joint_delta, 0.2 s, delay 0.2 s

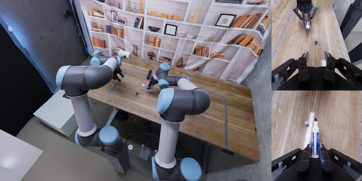R joints -162 -59 93 -128 -69 -78, 557 169 98, -5 37 -93, 99 13 0, 17. L joints -158 -69 97 -97 -131 119, 502 417 175, 0 -71 -70, -100 0 0, 45. Camera -220 -18 1054, 57 23 -79, 38 -93 0

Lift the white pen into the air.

R411365684400730515483 L500500500500500500501
